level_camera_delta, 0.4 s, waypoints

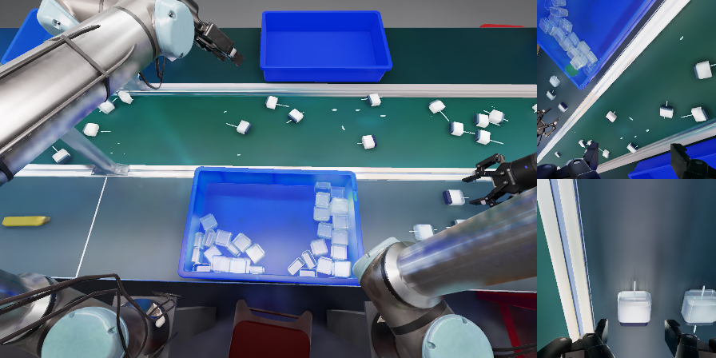R 553 706 280, -43 90 1, -2 0 -100, 62. L -88 440 498, 64 77 -1, -55 47 69, 75. Camera 765, -1 91 41, 100 1 0

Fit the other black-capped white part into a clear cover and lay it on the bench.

R501495499500500500499 L499498500500501500501
